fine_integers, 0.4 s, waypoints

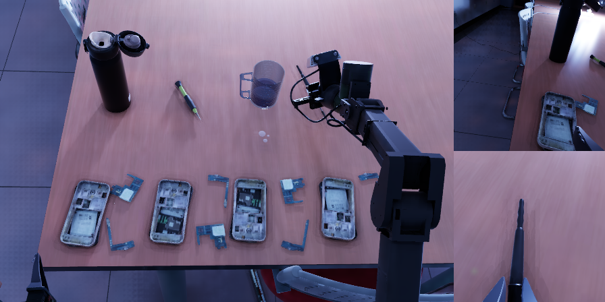R 660 -326 35, 77 20 -61, 25 -97 -1, 10. L 239 295 136, 99 -3 -13, -2 -100 8, 88. Camera 1 4 868, 51 -10 -86, -10 -99 6
66046,-32550,3488,-26951,-3298,-13235,1025,23928,29521,13604,23127,603,20182,8840

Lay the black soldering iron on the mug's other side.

66213,-32755,1897,-27159,-3140,-13222,0,23929,29518,13618,23123,599,20187,8840
